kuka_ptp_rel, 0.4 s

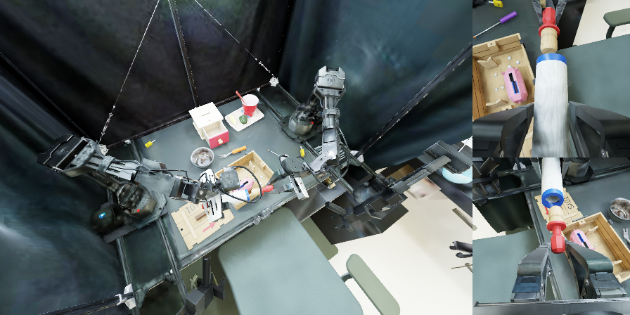R joints 48 18 -12 -54 65 80, -288 -3 246, 22 78 -58, 96 -27 1, 20. L joints -47 -10 11 21 58 -38, -253 141 260, -16 -56 -82, -97 26 1, 39. Camera -434 216 837, 45 -26 -85, -50 -87 0

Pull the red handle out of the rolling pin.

R: PTP_REL {A1 3.95, A2 -8.58, A3 9.57, A4 0.63, A5 0.62, A6 1.03}
R: GRIP(0.0)
L: PTP_REL {A1 -0.19, A2 0.03, A3 -0.02, A4 -0.10, A5 0.05, A6 0.01}
L: GRIP(0.0)
